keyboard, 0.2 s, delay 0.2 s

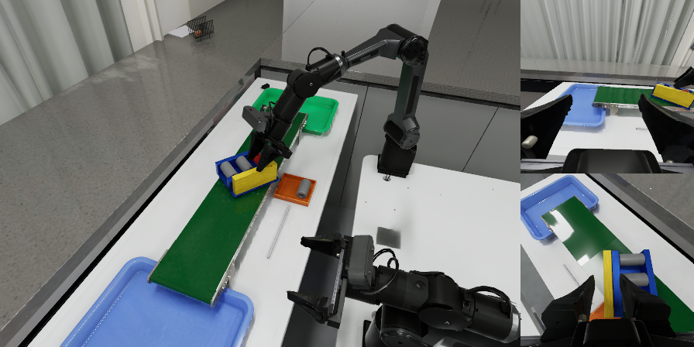R -11 520 622, -50 81 -29, -49 1 87, 40. L 70 486 298, -94 7 33, 33 0 94, 100. Camera 683, 0 67 74, 100 0 0

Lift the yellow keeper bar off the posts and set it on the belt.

R> f2
